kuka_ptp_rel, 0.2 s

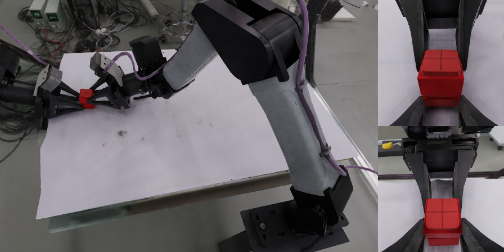R joints 33 140 78 34 -53 -22, 385 97 33, 2 96 -29, 100 -3 -3, 30. L joints -3 133 75 -27 65 84, 386 139 12, -1 -91 -42, -100 1 0, 30. Camera -24 -23 460, 53 -21 -82, -22 -97 11

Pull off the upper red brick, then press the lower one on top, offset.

R: PTP_REL {A1 0.26, A2 -1.91, A3 1.40, A4 -7.10, A5 1.40, A6 -2.41}
R: GRIP(17.9)
L: PTP_REL {A1 0.04, A2 0.10, A3 0.05, A4 -0.04, A5 0.17, A6 0.07}
L: GRIP(17.5)
